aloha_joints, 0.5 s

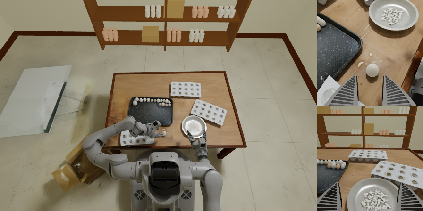R joints -128 3 9 -163 5 -16 6, 341 -257 169, 94 1 -35, 1 -100 1, 119. L joints 10 58 47 -141 -116 72 48, 363 21 96, 28 -42 -87, -84 -54 -1, 53. Camera -145 17 1382, 51 1 -86, -1 -100 -1
[0.169, 1.008, 0.812, -2.464, -2.018, 1.265, 0.846, 0.44, -2.227, 0.048, 0.157, -2.853, 0.091, -0.283, 0.113, 0.99]

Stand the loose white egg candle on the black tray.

[0.097, 1.035, 0.947, -2.473, -1.937, 1.180, 0.786, 0.45, -2.227, 0.048, 0.157, -2.853, 0.091, -0.283, 0.113, 0.99]
